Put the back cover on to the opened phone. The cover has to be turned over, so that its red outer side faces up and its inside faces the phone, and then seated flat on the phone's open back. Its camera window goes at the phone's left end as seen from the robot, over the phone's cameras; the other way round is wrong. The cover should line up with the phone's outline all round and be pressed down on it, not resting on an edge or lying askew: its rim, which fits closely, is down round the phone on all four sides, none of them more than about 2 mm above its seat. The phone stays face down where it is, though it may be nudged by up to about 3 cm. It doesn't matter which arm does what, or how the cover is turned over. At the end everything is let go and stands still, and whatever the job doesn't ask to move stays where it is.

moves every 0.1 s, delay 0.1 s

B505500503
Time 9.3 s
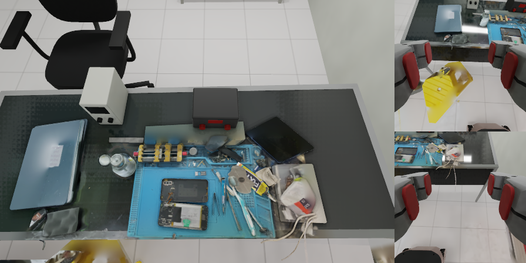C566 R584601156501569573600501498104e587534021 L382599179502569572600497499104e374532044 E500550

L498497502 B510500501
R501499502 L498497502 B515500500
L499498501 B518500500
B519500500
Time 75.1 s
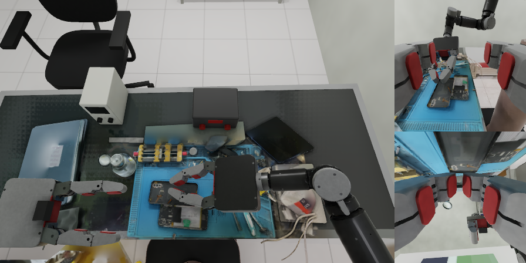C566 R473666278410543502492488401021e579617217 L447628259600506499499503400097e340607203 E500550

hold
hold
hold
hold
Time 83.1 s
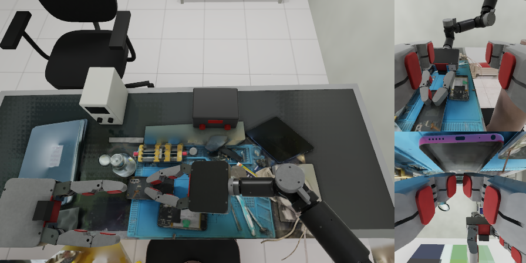C566 R453671280405532507492496400020e571613222 L447628259600506499498502400096e340607203 E500550

hold
L500501500500500500505
hold
hold
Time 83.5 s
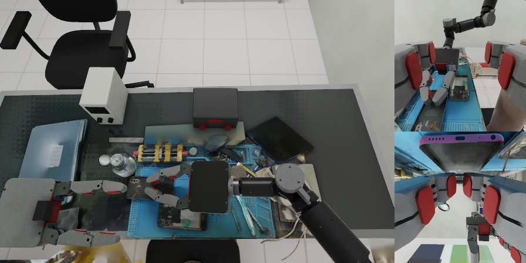C566 R453671280405532507492496400020e571613222 L447628259600506499498502400094e340607203 E500550

L500500500500500500506
hold
hold
L500501500500500500505
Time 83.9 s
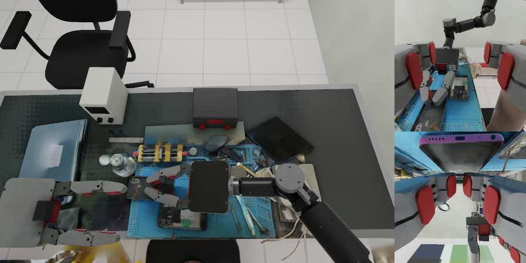C566 R453671280405532507492496400020e571613222 L447628259600506499498502400099e340607203 E500550

hold
hold
L500500500500500500507
hold
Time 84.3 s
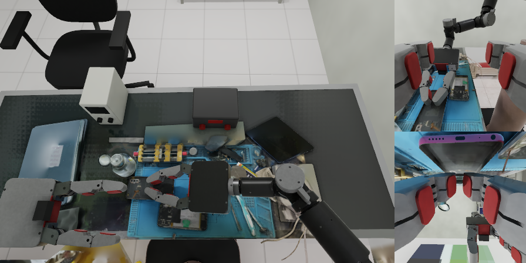C566 R453671280405532507492496400020e571613222 L447628259600506499498502400095e340607203 E500550

hold
L500500500500500500505
hold
hold
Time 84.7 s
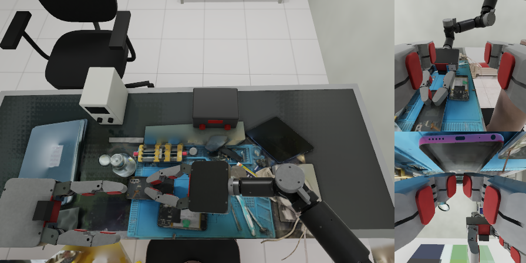C566 R453671280405532507492496400020e571613222 L447628259600506499498502400094e340607203 E500550

L500501500500500500506
hold
hold
L500500500500500500505
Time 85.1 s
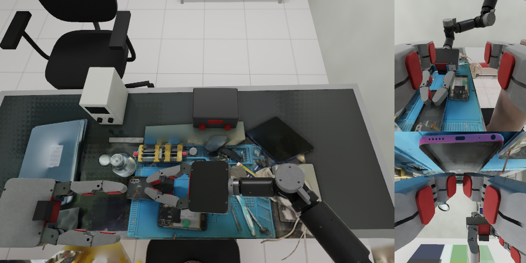C566 R453671280405532507492496400020e571613222 L447628259600506499498502400098e340607203 E500550

hold
hold
L500501500500500500505
hold
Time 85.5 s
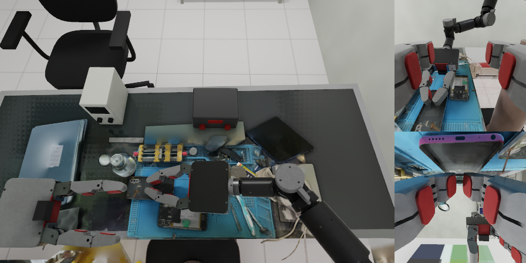C566 R453671280405532507492496400020e571613222 L447628259600506499498502400093e340607203 E500550

hold
hold
hold
hold
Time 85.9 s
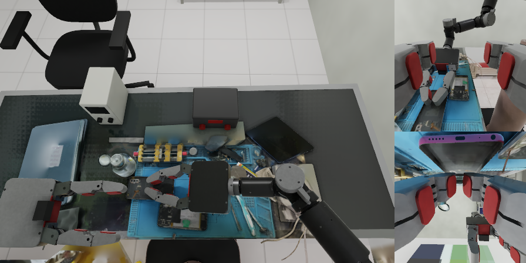C566 R453671280405532507492496400020e571613222 L447628259600506499498502400095e340607203 E500550

hold
hold
hold
hold
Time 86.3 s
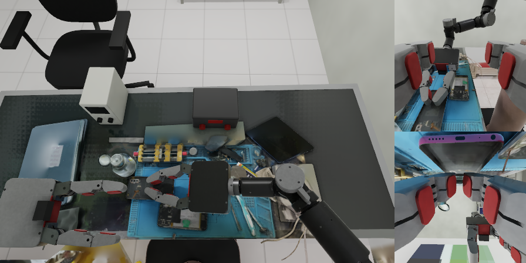C566 R453671280405532507492496400020e571613222 L447628259600506499498502400098e340607203 E500550

hold
hold
hold
hold
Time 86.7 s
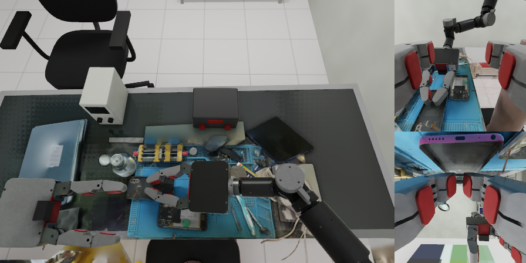C566 R453671280405532507492496400020e571613222 L447628259600506499498502400095e340607203 E500550

hold
hold
hold
L500500500500500500505
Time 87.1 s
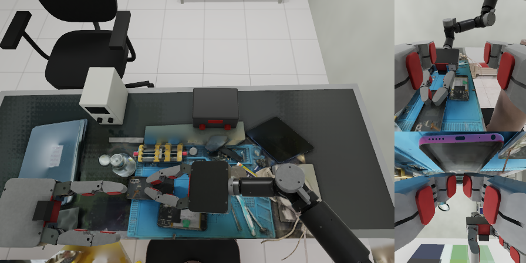C566 R453671280405532507492496400020e571613222 L447628259600506499498502400099e340607203 E500550

hold
hold
L500500500500500500506
hold
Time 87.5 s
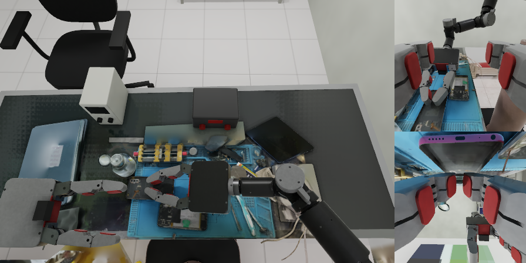C566 R453671280405532507492496400020e571613222 L447628259600506499498502400096e340607203 E500550

hold
L500500500500500500505
hold
hold
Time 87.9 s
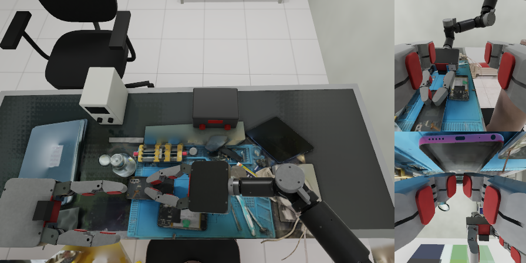C566 R453671280405532507492496400020e571613222 L447628259600506499498502400092e340607203 E500550

L500501500500500500506
hold
hold
L500500500500500500506
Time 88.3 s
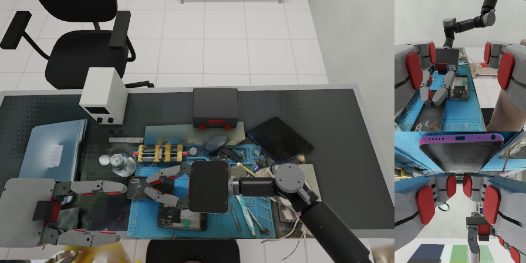C566 R453671280405532507492496400020e571613222 L447628259600506499498502400099e340607203 E500550

hold
hold
L500500500500500500505
hold
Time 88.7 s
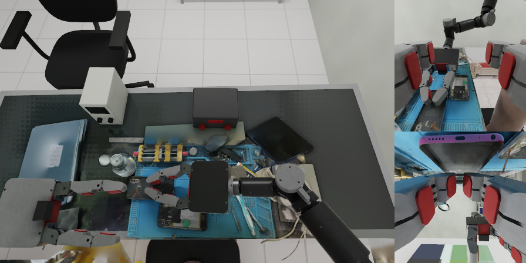C566 R453671280405532507492496400020e571613222 L447628259600506499498502400093e340607203 E500550

hold
L500501500500500500505
hold
hold
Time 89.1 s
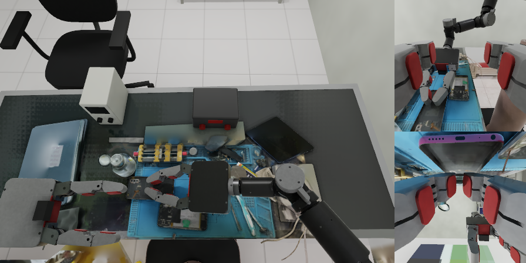C566 R453671280405532507492496400020e571613222 L447628259600506499498502400096e340607203 E500550

hold
hold
hold
R494503499501499499500
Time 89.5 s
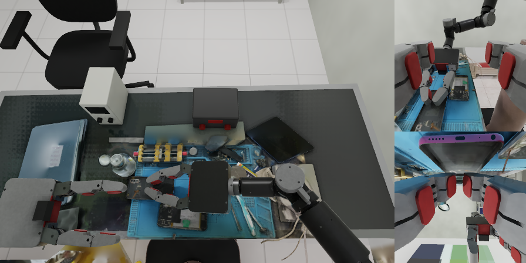C566 R453671280405532507492496400020e570612223 L447628259600506499498502400098e340607203 E500550

R489505499501498498500
R490505499
R494506500
R498505500e497488513
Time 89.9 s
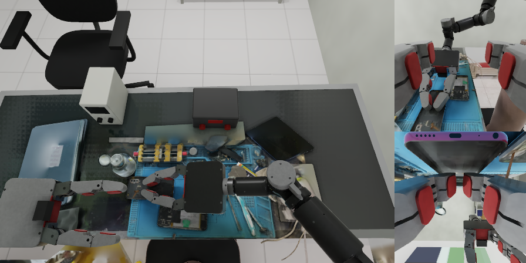C566 R449674279406533505494497400020e568609226 L447628259600506499498502400093e340607203 E500550

R500502500e500491511
R506501500
R512501500
R516500501
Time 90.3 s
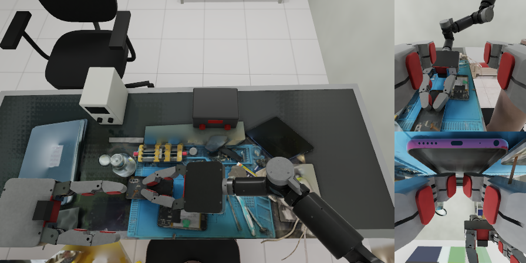C566 R451673280406533505494497400020e570608227 L447628259600506499499502400099e340607203 E500550

R519500499
R519500500
R518501499 L500499500500500500505
R512501500
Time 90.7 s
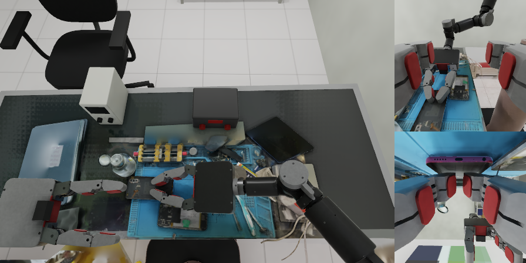C566 R459674279406533505494498400020e575612224 L447628259600506499499502400096e340607203 E500550

R509501500
R503496500 L500500500500500500505
R497493500
R490493499
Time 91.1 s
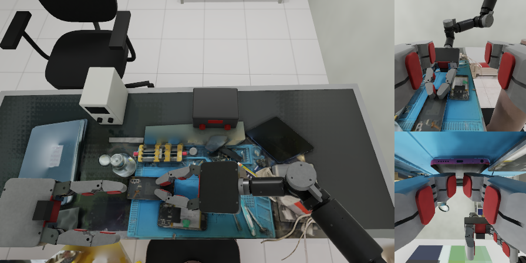C566 R460672279406533505494497400020e576612223 L447628259600506499499502400092e340607203 E500550

R485494500 L500499500500500500506
R480495500500499501500
R477496500
R483497500e486495505 L500500500500500500505
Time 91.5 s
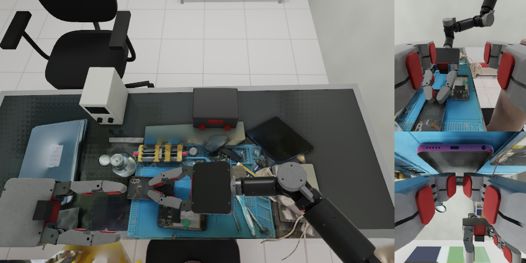C566 R453672279406533504495497400020e573611225 L447628259600506499499502400099e340607204 E500550

R489497500
R494499500
L500500500500500500506
hold
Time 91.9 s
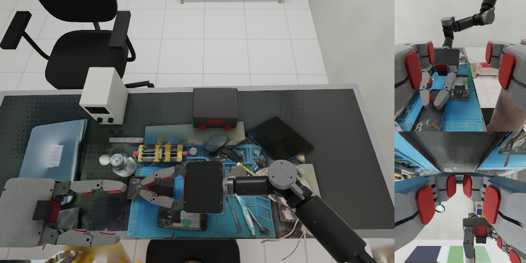C566 R449671278405532504495497400020e570610226 L447628259600506499499502400097e340607203 E500550

hold
L500499500500500500505
hold
hold
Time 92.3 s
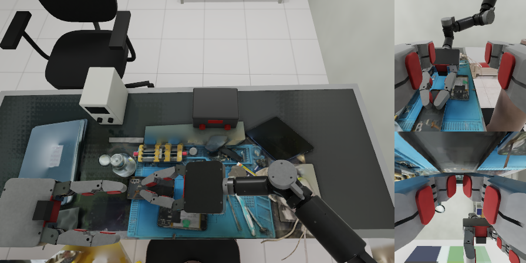C566 R450671278406532504495497400020e570610226 L447628259600506499499502400092e340607203 E500550

L500500500500500500506
hold
hold
L500499500500500500506
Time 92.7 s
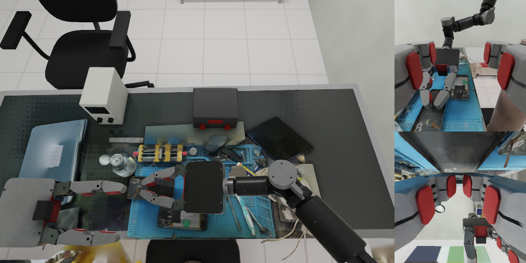C566 R450671278406533504495497400020e570610226 L447628259600506499499502400096e340607203 E500550

hold
hold
L500500500500500500505
hold
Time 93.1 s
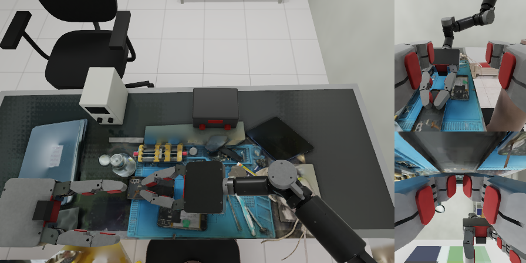C566 R450671278406532504495497400020e570610226 L447628259600506499499502400095e340607203 E500550

hold
L500499500500500500506
hold
hold
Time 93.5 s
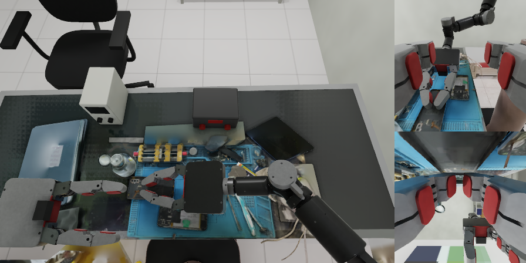C566 R450671278406532504495497400020e570610226 L447628259600506499499502400093e340607203 E500550

L500500500500500500505
hold
hold
L500499500500500500505
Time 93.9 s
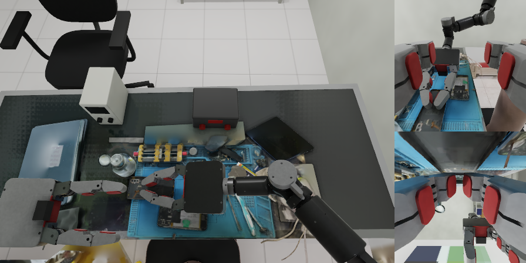C566 R450671278406533504495497400020e570610226 L447628259600506499499502400098e340607203 E500550

hold
hold
L500500500500500500505
hold
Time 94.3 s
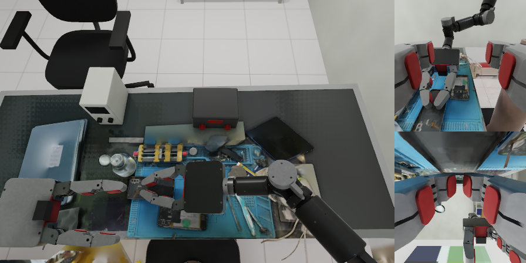C566 R450671278406532504495497400020e570610226 L447628259600506499499502400094e340607203 E500550

hold
hold
hold
hold
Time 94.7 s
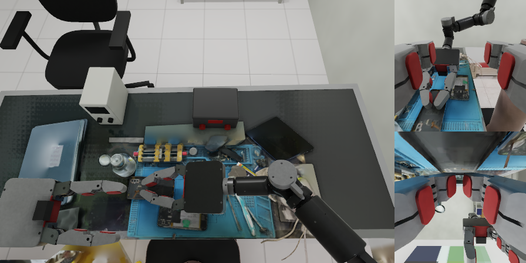C566 R450671278406532504495497400020e570610226 L447628259600506499499502400095e340607203 E500550

hold
hold
hold
hold
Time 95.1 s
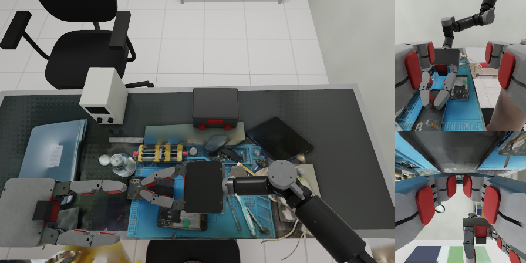C566 R450671278406532504495497400020e570610226 L447628259600506499499502400098e340607203 E500550

hold
hold
hold
hold
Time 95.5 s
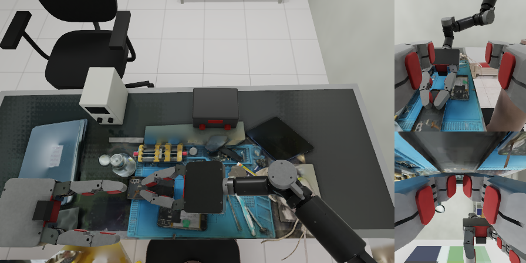C566 R450671278406532504495497400020e570610226 L447628259600506499499502400093e340607203 E500550

hold
hold
hold
L500500500500500500505
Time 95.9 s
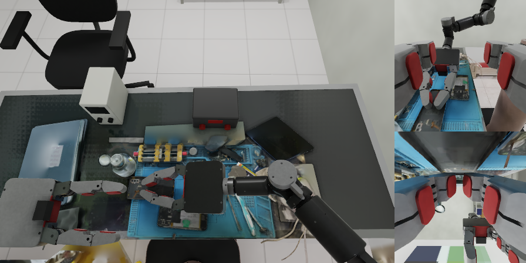C566 R450671278406532504495497400020e570610226 L447628259600506499499502400099e340607203 E500550

hold
hold
L500499500500500500505
hold
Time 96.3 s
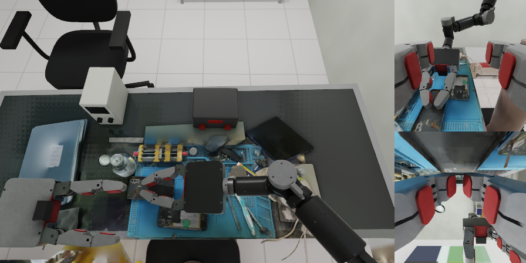C566 R450671278406532504495497400020e570610226 L447628259600506499499502400098e340607203 E500550

hold
L500500500500500500505
hold
hold
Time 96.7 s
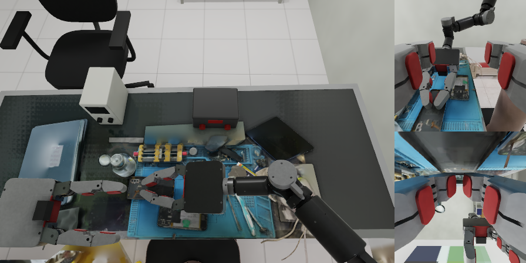C566 R450671278406532504495497400020e570610226 L447628259600506499499502400092e340607203 E500550

L500499500500500500507
hold
hold
L500500500500500500506
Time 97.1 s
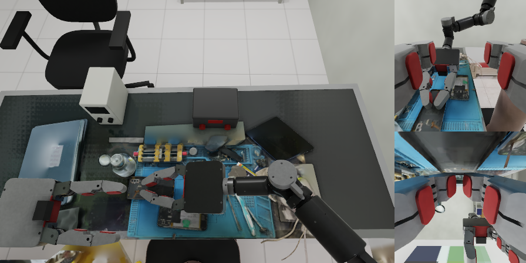C566 R450671278406532504495497400020e570610226 L447628259600506499499502400099e340607203 E500550

hold
hold
L500499500500500500505
hold
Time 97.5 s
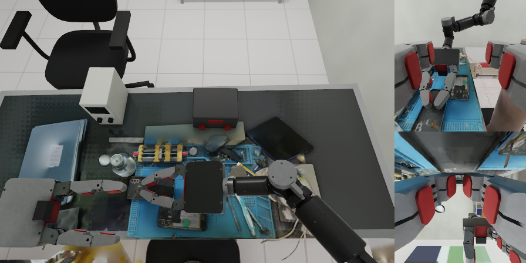C566 R450671278406532504495497400020e570610226 L447628259600506499499502400093e340607203 E500550

hold
hold
hold
hold
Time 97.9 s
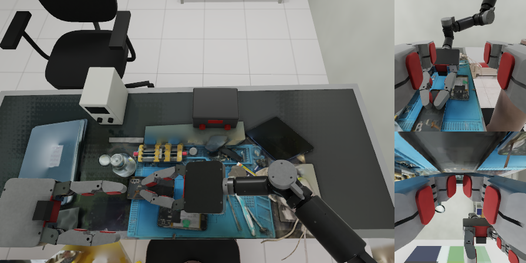C566 R450671278406532504495497400020e570610226 L447628259600506499499502400098e340607203 E500550

hold
hold
L500500500500500500505
hold
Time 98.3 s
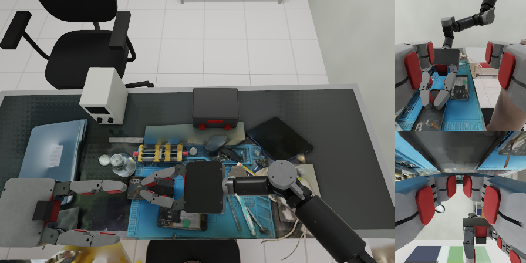C566 R450671278406532504495497400020e570610226 L447628259600506499499502400096e340607203 E500550

hold
L500500500500500500506
hold
hold
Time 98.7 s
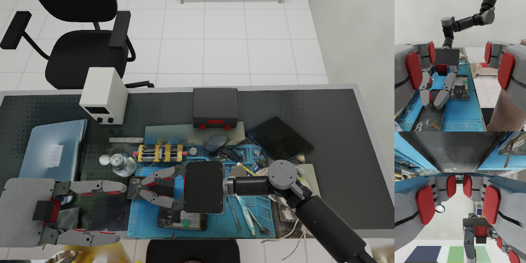C566 R450671278406532504495497400020e570610226 L447628259600506499499502400092e340607203 E500550

L500499500500500500507
hold
hold
L500500500500500500505
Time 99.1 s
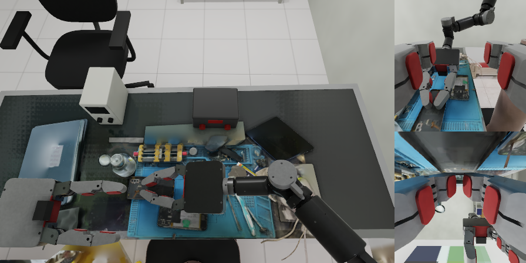C566 R450671278406532504495497400020e570610226 L447628259600506499499502400099e340607203 E500550

hold
R500499500500500501540
R500499500500500501540 L500499500500500500505
R500499501500500500540
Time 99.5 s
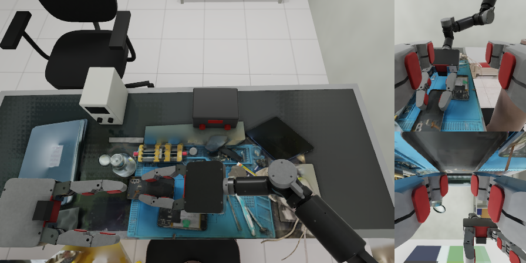C566 R450671279405532504495497400061e569609226 L447628259600506499499502400094e340607203 E500550

R500500500500500500533
R500500499500500500514 L500500500500500500505
hold
hold
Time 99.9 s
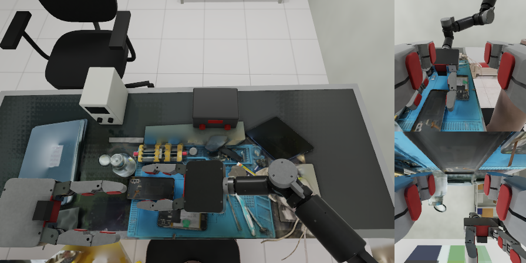C566 R449670279405532505494497400094e569609226 L447628259600506499499502400094e340607203 E500550

L500499500500500500505
hold
hold
L500500500500500500506
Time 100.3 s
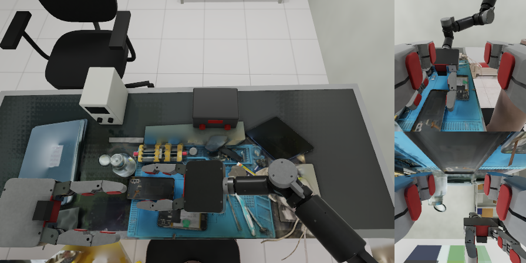C566 R449670279405532504494497400094e569609226 L447628259600506499499502400099e340607203 E500550

hold
hold
L500500500500500500505
hold
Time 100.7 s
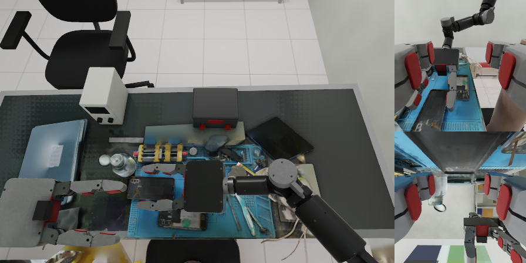C566 R449670279405532504494497400094e569609226 L447628259600506499499502400093e340607203 E500550

hold
hold
hold
hold
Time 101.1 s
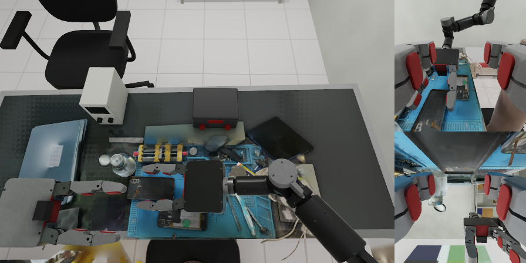C566 R449670279405532504494497400094e569609226 L447628259600506499499502400098e340607203 E500550

hold
hold
L500499500500500500505
hold
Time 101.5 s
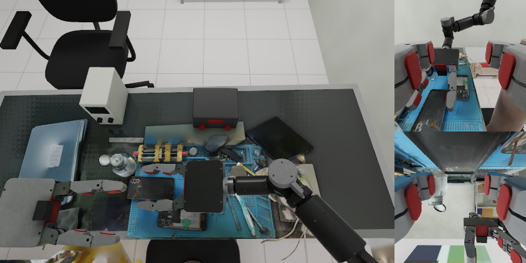C566 R449670279405532504494497400094e569609226 L447628259600506499499502400096e340607203 E500550

hold
L500500500500500500506
hold
hold
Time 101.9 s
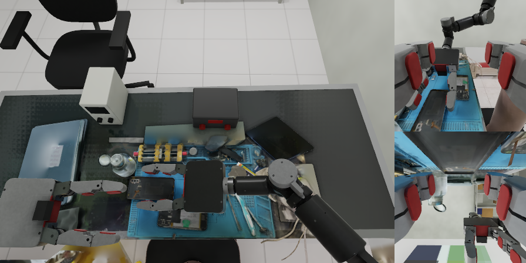C566 R449670279405532504494497400094e569609226 L447628259600506499499502400093e340607203 E500550

L500499500500500500505
hold
hold
L500500500500500500505
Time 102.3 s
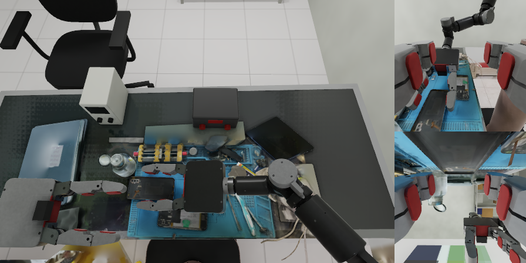C566 R449670279405532504494497400094e569609226 L447628259600506499499502400099e340607203 E500550

hold
hold
L500499500500500500506
hold
